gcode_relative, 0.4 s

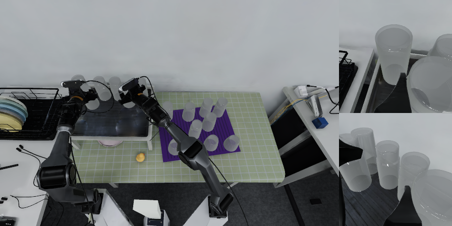R 480 166 321, 67 64 -37, 69 -72 -1, 60. L 462 363 316, 84 12 -53, 14 -99 0, 60. Camera -114 -50 1084, 52 -1 -86, 2 -100 2

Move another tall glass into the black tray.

T1 G91 G1 X8.0 Y8.9 Z-5.5 A0.0 B0.0 C0.0 S37.6
T2 G91 G1 X11.2 Y2.8 Z-4.8 A0.1 B-0.1 C0.3 S38.4
